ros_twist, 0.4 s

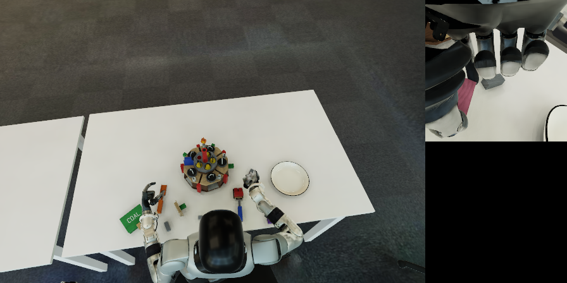R 324 -163 51, 8 -33 -94, -95 -31 3, 38, tips -14 -72 137, -15 -123 135, 2 -82 86, 16 -84 82, 28 -86 76. L 297 258 116, 71 -69 15, 70 71 -5, 49, tips 13 67 138, 10 129 135, 17 82 84, 30 83 78, 44 87 71. Camera -136 10 1121, 56 0 -83, -2 -100 -2

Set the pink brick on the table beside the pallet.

right_twist: {linear: {x: -0.001, y: -0.013, z: -0.048}, angular: {x: 0.00, y: 0.00, z: -0.54}}
right_gripper: {position: 0.000}
right_thumb: {thumb_x: 0.000, thumb_y: 0.000, thumb_z: 0.000}
right_index: {index_x: 0.000, index_y: 0.000, index_z: 0.000}
right_middle: {middle_x: 0.000, middle_y: 0.000, middle_z: 0.000}
right_ring: {ring_x: 0.000, ring_y: 0.000, ring_z: 0.000}
right_little: {little_x: 0.000, little_y: 0.000, little_z: 0.000}
left_twist: {linear: {x: 0.000, y: 0.000, z: 0.000}, angular: {x: 0.00, y: 0.00, z: 0.00}}
left_gripper: {position: 0.048}
left_thumb: {thumb_x: 0.000, thumb_y: 0.000, thumb_z: 0.000}
left_index: {index_x: 0.000, index_y: 0.000, index_z: 0.000}
left_middle: {middle_x: 0.000, middle_y: 0.000, middle_z: 0.000}
left_ring: {ring_x: 0.000, ring_y: 0.000, ring_z: 0.000}
left_little: {little_x: 0.000, little_y: 0.000, little_z: 0.000}
